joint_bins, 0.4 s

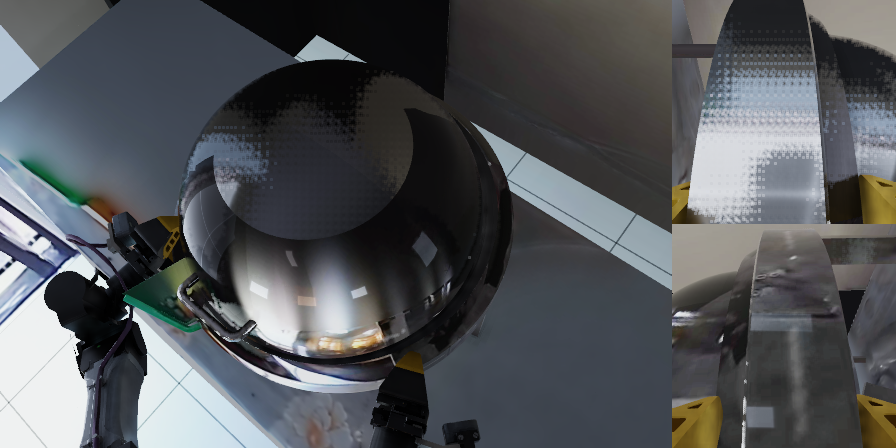R joints 56 121 82 38 50 91, 419 169 235, 99 11 -2, -1 -1 -100, 61. L joints 50 130 96 36 71 -92, 474 555 238, 93 -36 1, 0 1 100, 68. Camera 276 107 995, 35 29 -89, 41 -90 -13

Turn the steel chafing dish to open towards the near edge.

128 129 131 126 130 125 255 128 127 127 128 129 127 255
